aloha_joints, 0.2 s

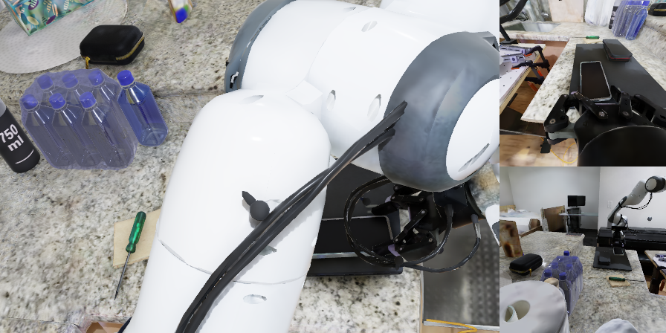R joints -41 39 -3 -110 44 95 23, 424 -174 35, 4 88 -47, 100 -5 0, 72. Camera -144 -184 789, 69 21 -69, 6 -97 -24
[-0.723, 0.674, -0.053, -1.916, 0.761, 1.656, 0.395, 0.82]

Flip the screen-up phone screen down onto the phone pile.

[-0.723, 0.674, -0.053, -1.916, 0.760, 1.656, 0.395, 0.36]
